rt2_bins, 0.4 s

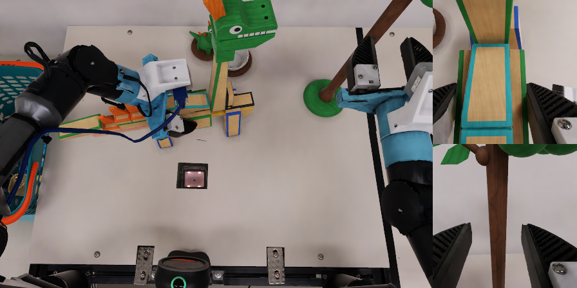R 395 -283 282, 100 -3 -7, -3 -100 1, 49. L 366 44 102, 11 -56 -82, -98 -18 -1, 64. Camera 117 -22 690, 28 1 -96, 1 -100 0

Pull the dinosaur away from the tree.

0 128 128 128 128 128 128 118 122 137 127 128 128 157 192
